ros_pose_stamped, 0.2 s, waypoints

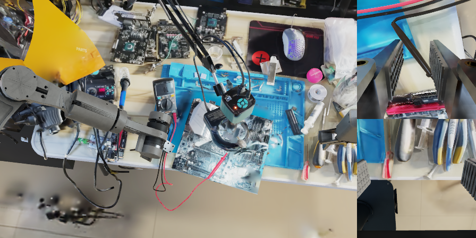R 470 -416 139, 5 -2 -100, 2 -100 2, 81. L 446 88 40, 16 13 -98, -93 34 -11, 25. Camera 32 -38 1148, 42 5 -91, 12 -99 0
right_pose: {position: {x: 0.4696, y: -0.4158, z: 0.1388}, orientation: {x: 1.000, y: 0.010, z: 0.025, w: 0.008}}
right_gripper: {position: 0.0806}
left_pose: {position: {x: 0.4462, y: 0.0878, z: 0.0400}, orientation: {x: -0.573, y: 0.813, z: 0.006, w: 0.102}}
left_gripper: {position: 0.0250}

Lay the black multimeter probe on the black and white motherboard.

left_pose: {position: {x: 0.4528, y: 0.1070, z: 0.0350}, orientation: {x: -0.713, y: 0.698, z: 0.021, w: 0.058}}
left_gripper: {position: 0.0272}
